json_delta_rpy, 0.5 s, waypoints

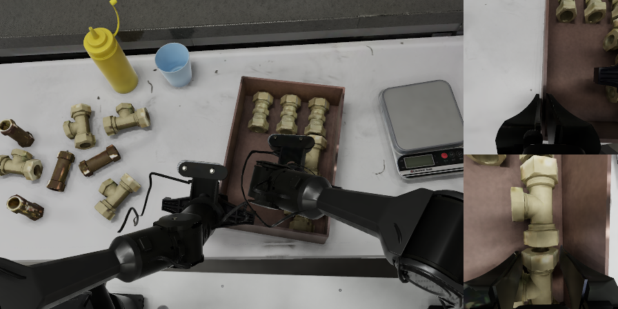R 240 -48 32, 22 -28 -93, -15 -96 25, 47. L 206 118 74, 49 -8 -87, -15 -99 0, 4. Camera 4 1 845, 35 11 -93, 4 -99 -11

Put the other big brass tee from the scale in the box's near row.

{"right": {"position": {"x": -0.2, "y": -1.0, "z": 0.6}, "grip": 0.54}, "left": {"rotation": {"roll": 0.1, "pitch": 0.0, "yaw": -0.1}, "grip": 0.44}}
